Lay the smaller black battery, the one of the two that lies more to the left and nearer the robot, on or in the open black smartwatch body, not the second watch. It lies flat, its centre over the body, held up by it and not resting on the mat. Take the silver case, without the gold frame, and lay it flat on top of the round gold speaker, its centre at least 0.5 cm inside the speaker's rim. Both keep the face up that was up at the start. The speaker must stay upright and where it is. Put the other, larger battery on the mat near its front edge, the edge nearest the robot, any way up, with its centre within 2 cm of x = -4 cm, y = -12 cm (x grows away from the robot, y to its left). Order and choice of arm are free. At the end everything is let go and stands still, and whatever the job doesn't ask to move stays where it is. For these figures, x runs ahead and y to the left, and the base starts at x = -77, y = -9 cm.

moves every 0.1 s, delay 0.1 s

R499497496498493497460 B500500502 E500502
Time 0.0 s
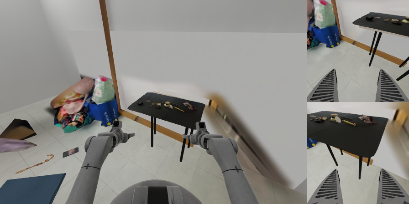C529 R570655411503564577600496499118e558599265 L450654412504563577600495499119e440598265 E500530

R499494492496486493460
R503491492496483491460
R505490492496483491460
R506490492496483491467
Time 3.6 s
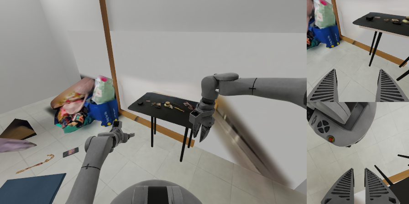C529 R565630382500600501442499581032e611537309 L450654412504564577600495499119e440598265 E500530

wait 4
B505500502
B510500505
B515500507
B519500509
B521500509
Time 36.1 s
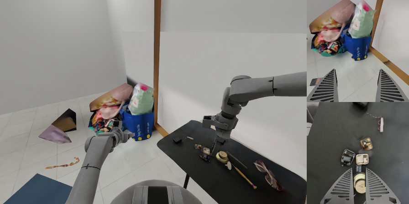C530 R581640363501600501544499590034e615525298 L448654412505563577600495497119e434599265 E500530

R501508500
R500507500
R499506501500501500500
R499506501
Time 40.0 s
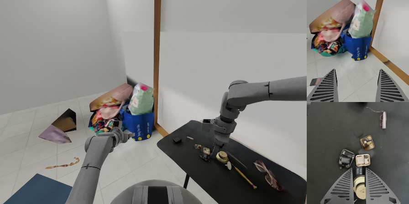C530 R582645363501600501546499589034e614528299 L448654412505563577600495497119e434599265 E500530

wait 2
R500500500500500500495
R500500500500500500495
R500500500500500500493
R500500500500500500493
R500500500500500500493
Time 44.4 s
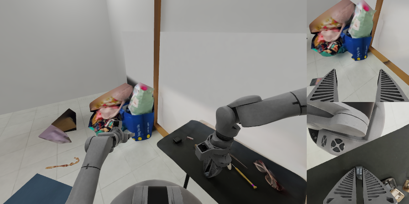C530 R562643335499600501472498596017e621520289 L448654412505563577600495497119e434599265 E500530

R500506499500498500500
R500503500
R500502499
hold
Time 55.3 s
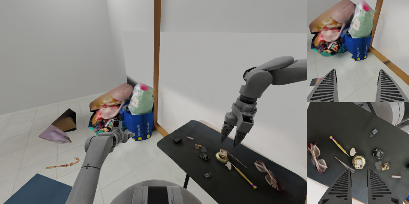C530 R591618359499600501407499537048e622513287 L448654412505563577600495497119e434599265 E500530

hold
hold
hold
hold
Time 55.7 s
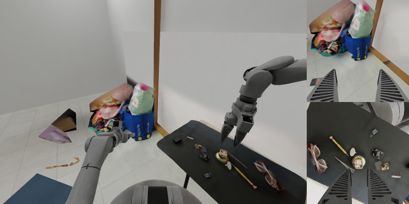C530 R591618359499600501407498537048e622513287 L448654412505563577600495497119e434599265 E500530

hold
hold
hold
hold
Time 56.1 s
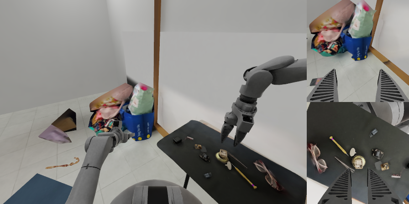C530 R591618359499600501407498537048e622513287 L448654412505563577600495497119e434599265 E500530

hold
hold
hold
hold
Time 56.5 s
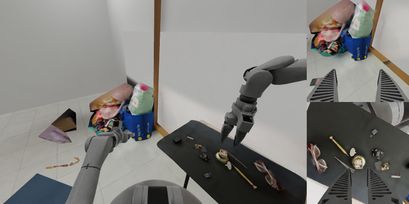C530 R591618359499600501407498537048e622513287 L448654412505563577600495497119e434599265 E500530

done
